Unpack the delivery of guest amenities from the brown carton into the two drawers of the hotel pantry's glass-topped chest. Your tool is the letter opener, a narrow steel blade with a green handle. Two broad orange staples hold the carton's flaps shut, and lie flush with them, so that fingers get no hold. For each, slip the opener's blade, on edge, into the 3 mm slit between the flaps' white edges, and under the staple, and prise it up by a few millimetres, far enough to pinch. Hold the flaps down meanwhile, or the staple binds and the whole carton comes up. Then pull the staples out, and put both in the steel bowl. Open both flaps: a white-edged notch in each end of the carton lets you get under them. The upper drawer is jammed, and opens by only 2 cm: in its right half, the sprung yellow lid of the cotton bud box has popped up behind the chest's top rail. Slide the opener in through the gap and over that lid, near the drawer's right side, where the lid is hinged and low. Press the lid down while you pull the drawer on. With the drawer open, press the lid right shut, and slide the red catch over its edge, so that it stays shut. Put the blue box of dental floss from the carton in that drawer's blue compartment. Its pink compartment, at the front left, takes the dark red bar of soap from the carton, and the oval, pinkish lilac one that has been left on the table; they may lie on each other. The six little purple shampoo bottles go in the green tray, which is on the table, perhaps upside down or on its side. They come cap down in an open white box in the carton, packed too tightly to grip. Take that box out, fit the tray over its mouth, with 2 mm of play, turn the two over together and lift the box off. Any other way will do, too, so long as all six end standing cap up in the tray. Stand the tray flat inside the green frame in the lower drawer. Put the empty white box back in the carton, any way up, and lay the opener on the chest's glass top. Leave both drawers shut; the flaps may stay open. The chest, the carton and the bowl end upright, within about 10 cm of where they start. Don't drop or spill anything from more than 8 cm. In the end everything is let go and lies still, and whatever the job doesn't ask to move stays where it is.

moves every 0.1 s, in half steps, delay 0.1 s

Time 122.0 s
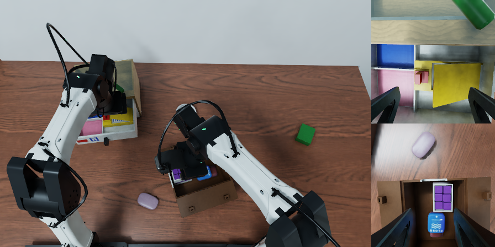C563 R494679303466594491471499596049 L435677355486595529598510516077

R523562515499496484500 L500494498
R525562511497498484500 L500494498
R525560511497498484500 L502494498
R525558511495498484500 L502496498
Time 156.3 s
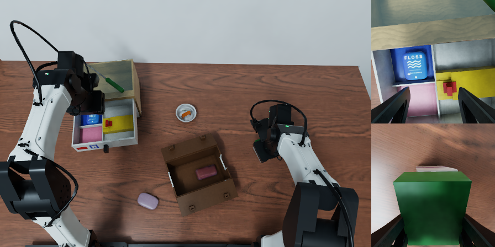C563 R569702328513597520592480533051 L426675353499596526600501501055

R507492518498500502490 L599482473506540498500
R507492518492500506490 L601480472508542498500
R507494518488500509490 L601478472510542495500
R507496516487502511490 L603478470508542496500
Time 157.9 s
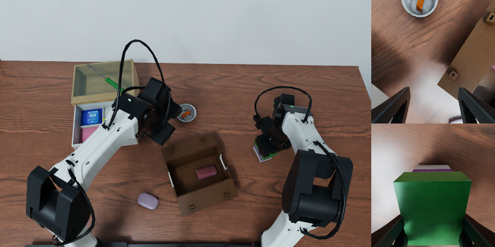C563 R570706329502600499594498534051 L480681335516596521576501435055

R500496508 L589494447502542494500
R500494508 L589496447502542494500
R500494508 L591500447500542494500
R500494508 L591504447500540494500
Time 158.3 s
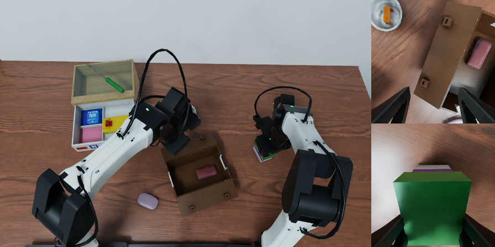C563 R570706329502600498594498534051 L494682327521596518562502421055

R500494508 L593502451500540494500
R500494508 L594496453502540494500
R500494508 L592490457502540492500
R500494506 L584488461502536492500
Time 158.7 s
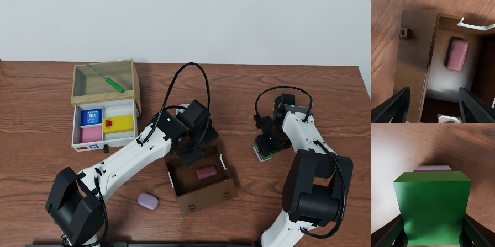C563 R570706330501600499594499534051 L506686319522597513547501412055

R500496502 L572486468501530490500
L557492475502524492500
L547498479502520492500
L541498486502518492500
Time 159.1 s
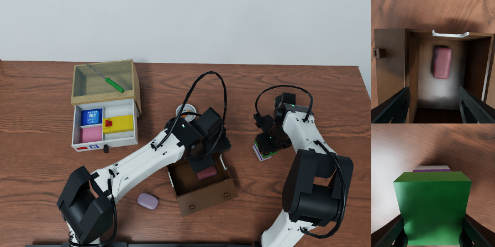C563 R570706331501600500594499534051 L513688315524597510537500407055

L537500484502516492500
L533500484502514492500
L529502480500514494500
L523510477498514496500
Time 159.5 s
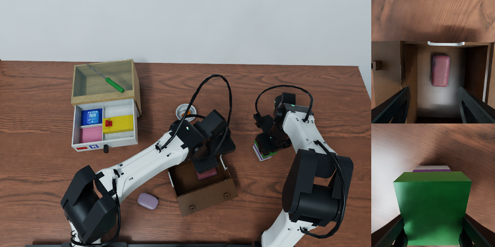C563 R570706331501600500594499534051 L517689315527596511533502406055

L523514477496514498500
L519512475496512498500
L517508477496512498500
L515502479496510496500
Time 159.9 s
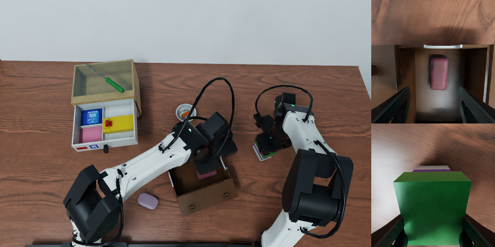C563 R570706331501600500594499534051 L518690314527596511532502405055

L513500481496510496500
L513500479496510496500
L513500481496510496500
L511500483498508498500
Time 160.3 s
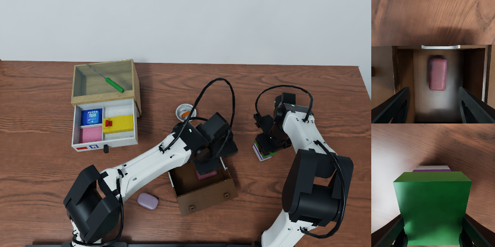C563 R570706331501600500594499534051 L519691313527596510530501405055

L507498490498506498500
L504500494
hold
hold
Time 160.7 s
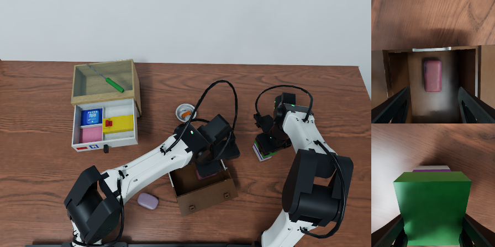C563 R570706331501600500594499534051 L520691312529595508527500404055

hold
hold
R500500500500500500540 L500500500500500500506
R500500500500500500540 L500500500500500500506
R500500500500500500531
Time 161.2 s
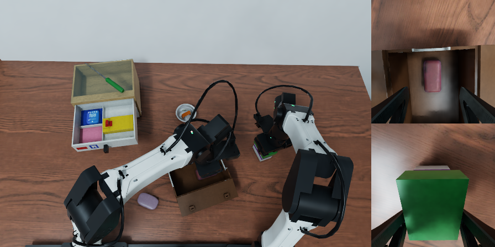C563 R570706331501600500594499534074 L520691312529595508527500404059

hold
hold
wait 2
R500472500 L496512500500496500500
R500444500 L490522501500494500500
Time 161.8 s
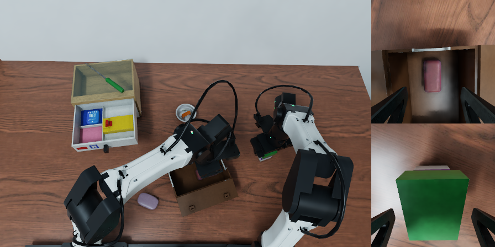C563 R570706331501600500594499534090 L520691312529595508527500404060

R502418506 L488532499500492502500
R503404512510500499500 L488532501500492500500
R503418512510500499500 L492520502502492500500
R502426506522500505500 L492526502500492500500
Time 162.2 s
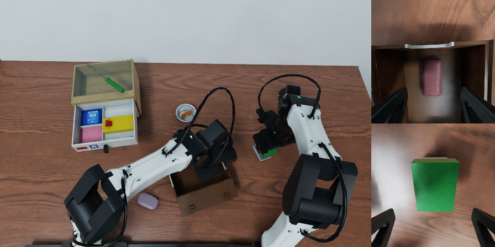C563 R570697330500600496594501534090 L519696311529595508527500404060

R504430498532500508500 L494532504502492500500
R503434488541500514500 L494542502500494502500
R499446480545498516500 L492550500500494504500
R493466476541496520500 L492552502500494504500
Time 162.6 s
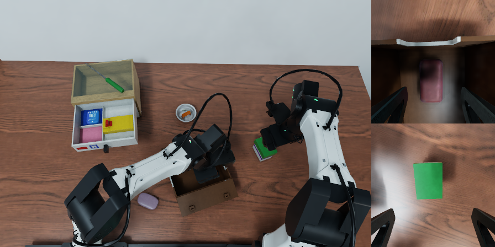C563 R572684331498599513595498532090 L519702311530595509528500404060

R489474475539494522500 L492552500500494504500
R487476477539492522500 L494544502500494504500
R487474477541492522500 L496538504500494504500
R485474479541492522500 L496534506500494502500
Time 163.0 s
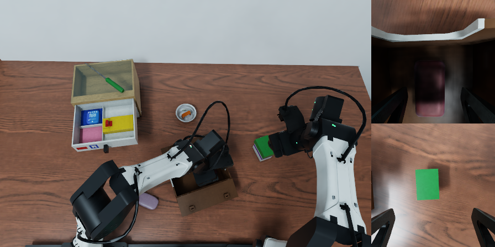C563 R574677327491592537595497531090 L519710310530595508528500404060

R483476479543492524500 L496532506500494502500
R483478481543492524500 L496522504500494504500
R481480479543490524500 L496512504500494504500
R479486481543490524500 L496504506500494502500
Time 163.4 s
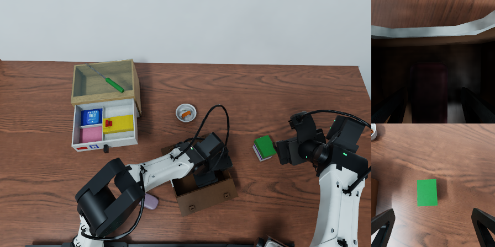C563 R575671324484577562595496530090 L519715311529595508528499404060

R479492481543490524500 L496502506500494502500
R479508479543490526500 L496502506500494502500
R479522477543490526500 L498502506
R475554479529490524500 L498500506
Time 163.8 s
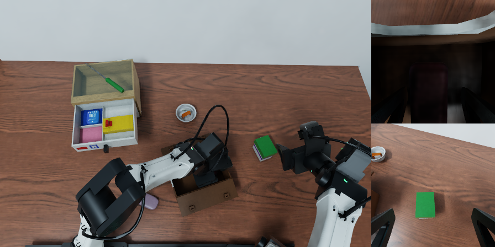C563 R577669322479557580595494529090 L519715311529595508529499404060

R471576484517490523500 L498498506
R473590485507492522500 L500496506
R477600487499494520500 L500496504
R479606487495496516500 L502496504
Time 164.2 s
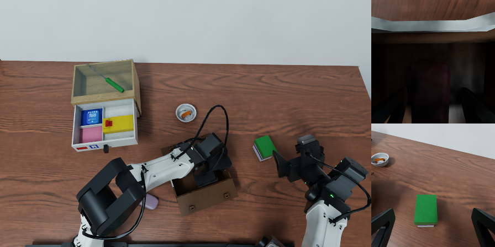C563 R576678321474544586595493532090 L518716311528596509531500405060

R481600487495498514500 L502496502
R483578487493500514500 L502496502
R483570487493500514500 L502496502
R485560489495500510500 L504496502
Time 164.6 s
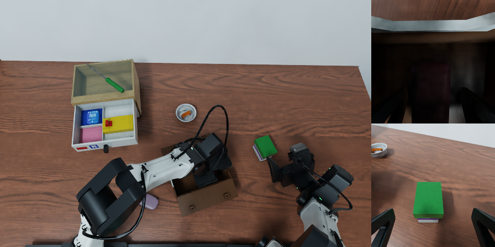C563 R575691321472543586594495533090 L518716311528596509531500405060

R483562485493500512500 L504496502
R483556485493500512500 L504496502
R485546487493500510500
R485540487493500510500
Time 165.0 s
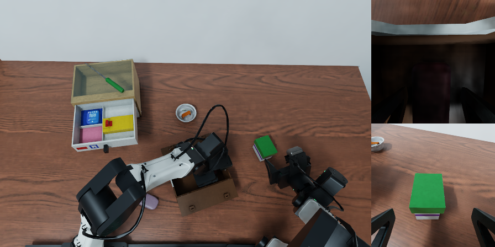C563 R575697321472543586594495533090 L518715311528596509531500405060

R485536487495500510500
R485536487495500510500
R483536485495500510500
R483534485495500510500
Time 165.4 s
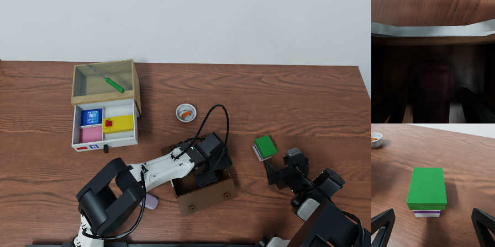C563 R575700321472543586594496533090 L519715311528596509531500405060

R483528485495500510500
R483524485495500510500
R485518487495500510500
R485518487495500510500
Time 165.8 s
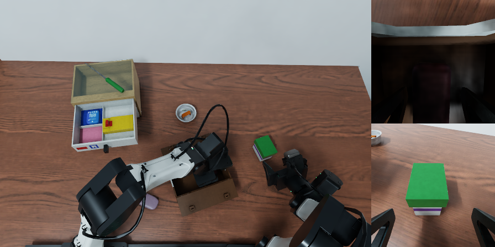C563 R575703321472543586594496533090 L519715311528596509531500405060

R485516487495500510500
R485516487495500510500
R487512489496500508500
R492506492
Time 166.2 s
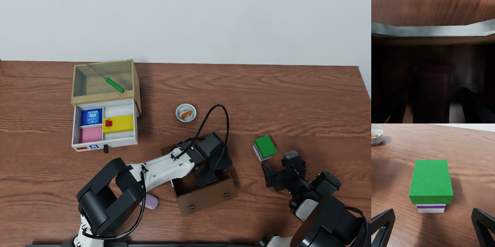C563 R574704320471544585594498533090 L519715311528596509531500405060

R496502496
hold
hold
hold
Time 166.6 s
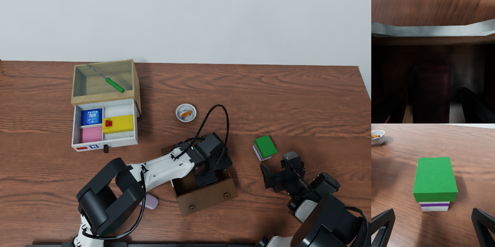C563 R573705319470544585594501533090 L519715311528596509531500405060

R500500500500500498488 L500500500500500500460
R502500500500500498488 L500500500500500500460
R502500502500500498493 L500500500500500500460
L500500500500500500463
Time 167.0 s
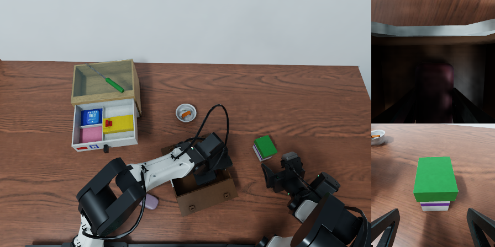C563 R573705319470544585594501533079 L518715311528596509531500405037

L500500500500500500463
L500500500500500500463
R495514514 L500478500
R488530529 L500454500
R482550535 L504428504
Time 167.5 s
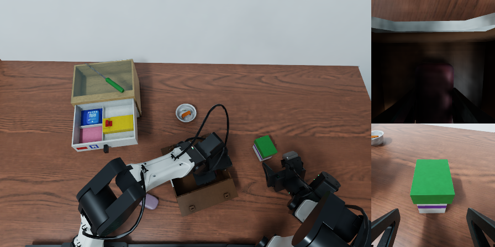C563 R574705321471542586594497533078 L518715310526596507531499405037

R480560533490502507500 L510404507506500494490
R490552529490504507500 L513384511509500489490
R498538530492504504500 L515372513511500487490
R506518528 L515398511511500487490
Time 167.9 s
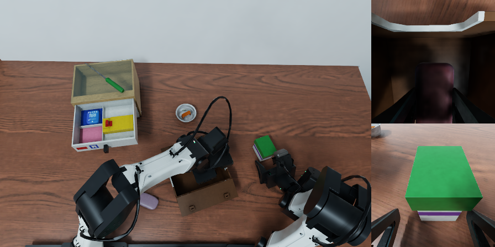C563 R570713325469543584594500535078 L517706310523597505531497405037

R507504522 L513402509509502487490
R507498516 L504400504508500492490
R507498514 L506398506508502492490
R507496514 L503386510509502487490
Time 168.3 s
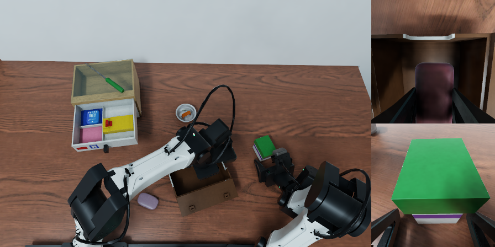C563 R570715326469544584594501534078 L518695310523597505531497405037

R507496516 L491382513509502487490
R505498512 L483380513509504487490
R502500506 L487404515511504487490
L467428520509504487490
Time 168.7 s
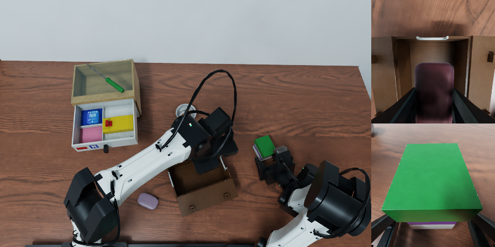C563 R571715328470544585594500534078 L516683310523597505531498405037

L441448519507506490490
L419452524506508492490
L431462512504510494490
L432476504502512494490
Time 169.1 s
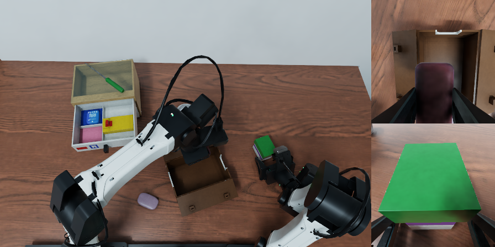C563 R571715328470544585594500533078 L508675316526596509532501405037

L426490502500512496490
L412492507500512496490
L430488504502512494490
L432486502502514494490
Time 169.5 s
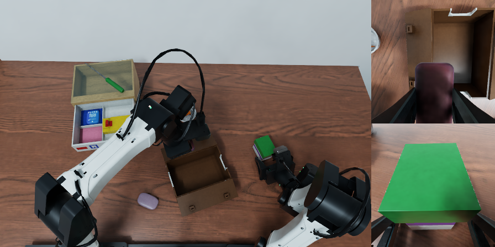C563 R571715328470544585594500533078 L496675320526596509531500405037

L428488500500514494490
L416490505500514494490
L436490501502512494490
L438490499502514494490
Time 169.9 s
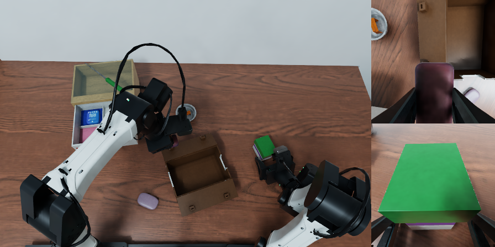C563 R571715328470544585594500533078 L483674324526596507529500404037

L432490498502514492490
L418492504502514492490
L436490499504514494490
L440490497504516494490
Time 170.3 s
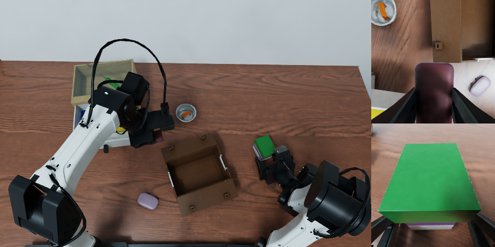C563 R571715328470544585594500533078 L471674328526596507527500404037

L436492497502516494490
L422492504502514492490
L442492503504512492490
L444494509506514492490
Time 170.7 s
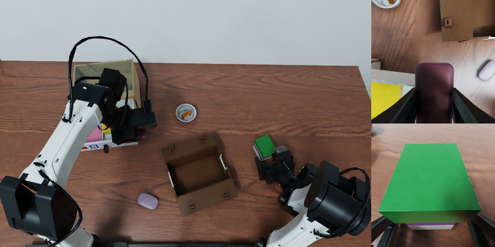C563 R571715328470544585594500533078 L461674329526596506525499403037

L441494511504514492490
L427496518504514494490
L445496519504514494490
L447496519504514494490
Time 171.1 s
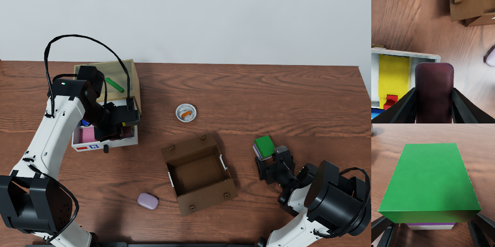C563 R571715328470544585594500533078 L449674331527596505523499403037

L441494519506514494490
L427496524506512494490
L443496519506512494490
L445498519506514494490
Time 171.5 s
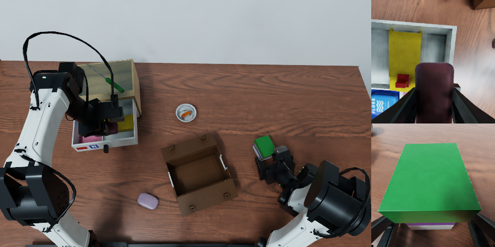C563 R571715328470544585594500533078 L435675335527596504520499402037

L439498521506514494490
L427498524506512492490
L443500519506510494490
L465518512506510494490
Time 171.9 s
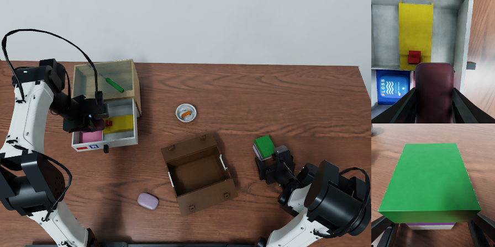C563 R571715328470544585594500533078 L424675338527596503517498402037

L480530507506510494490
L482538503504508494490
L488538497500506492490
L493540490498504492490
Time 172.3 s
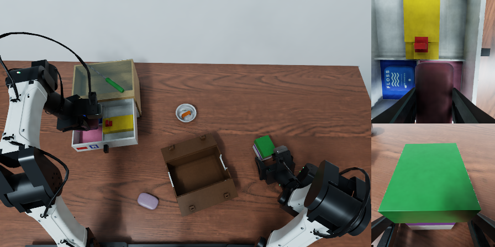C563 R571715328470544585594500533078 L419678340527596504514501401037

L500536492500502492490
L501534490500502492490
L501528490500502492490
L501526490500502492490
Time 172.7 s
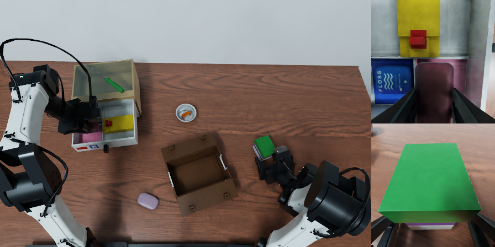C563 R571715328470544585594500533078 L418683340527596504513500401037

L502524492500502492490
L502526492500502492490
L502524492500500492490
L503520490498500492490
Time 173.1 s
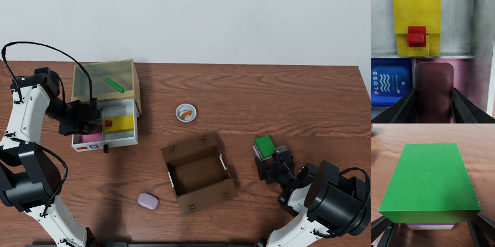C563 R571715328470544585594500533078 L417686340527596504513500401037

L505514490498500492490
L506512492500500492490
L506512492500500492490
L506512492500500492490
